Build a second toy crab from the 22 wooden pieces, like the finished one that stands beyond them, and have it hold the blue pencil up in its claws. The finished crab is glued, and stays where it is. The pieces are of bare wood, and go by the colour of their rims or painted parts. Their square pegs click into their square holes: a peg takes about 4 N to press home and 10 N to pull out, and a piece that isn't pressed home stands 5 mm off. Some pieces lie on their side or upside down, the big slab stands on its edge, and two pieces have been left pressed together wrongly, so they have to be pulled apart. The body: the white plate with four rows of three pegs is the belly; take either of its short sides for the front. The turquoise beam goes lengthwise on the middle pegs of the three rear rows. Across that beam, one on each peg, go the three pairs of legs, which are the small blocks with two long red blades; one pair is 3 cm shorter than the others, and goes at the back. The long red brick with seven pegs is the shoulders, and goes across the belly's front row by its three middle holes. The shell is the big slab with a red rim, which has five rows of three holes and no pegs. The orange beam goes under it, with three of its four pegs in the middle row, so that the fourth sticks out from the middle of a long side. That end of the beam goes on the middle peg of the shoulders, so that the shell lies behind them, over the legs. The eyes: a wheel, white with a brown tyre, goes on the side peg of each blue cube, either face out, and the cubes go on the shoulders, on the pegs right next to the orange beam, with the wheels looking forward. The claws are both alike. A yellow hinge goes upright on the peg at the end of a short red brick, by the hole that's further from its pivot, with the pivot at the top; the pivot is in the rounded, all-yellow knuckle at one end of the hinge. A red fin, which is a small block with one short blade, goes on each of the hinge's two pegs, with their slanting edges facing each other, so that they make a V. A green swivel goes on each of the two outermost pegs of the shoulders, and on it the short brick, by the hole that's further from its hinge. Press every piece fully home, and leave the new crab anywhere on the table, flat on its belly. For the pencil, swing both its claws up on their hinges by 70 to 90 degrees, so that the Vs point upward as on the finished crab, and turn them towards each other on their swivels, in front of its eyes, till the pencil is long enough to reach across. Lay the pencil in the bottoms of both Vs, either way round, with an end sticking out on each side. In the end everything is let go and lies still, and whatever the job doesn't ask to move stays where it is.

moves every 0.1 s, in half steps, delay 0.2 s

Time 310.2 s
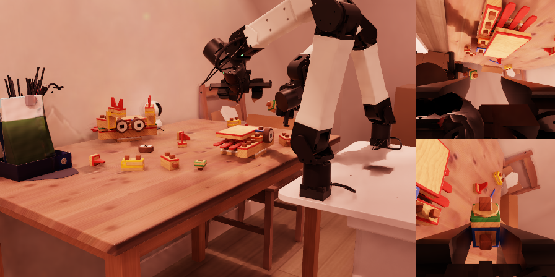C513 R557552590466538586515412545031 L530545545528554579405506529049

R509498489523480481490 L544514547509530486500
R507496490518484484490 L536512536507524490500
R506496491520484483490 L537510537509524489500
R509498489525480480490 L544514547509528486500
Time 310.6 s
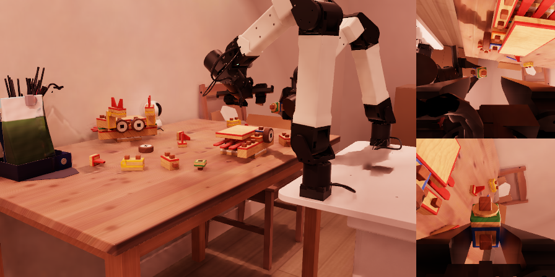C513 R558552587460533586501407536031 L537548553545548575411512545049

R507498490520484483490 L539514536506524488500
R506498491519486486490 L535510531506522488500
R506498491519486486490 L536510533507522485500
R506500491519484486490 L537516530505520486500
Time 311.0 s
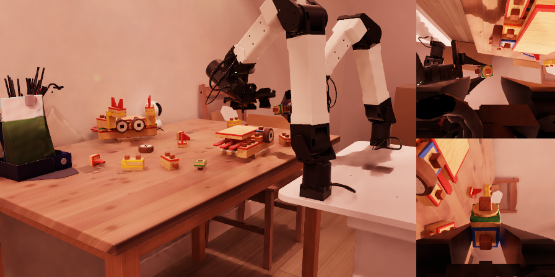C513 R560553585454527585488404524031 L544551561560541569421517559049

R503498493516488488490 L525508521505514489500
R501498494516490491490 L520504518504512492500
R504500495514492492490 L519506516503510493500
R504504495513492491490 L521508515502508496500
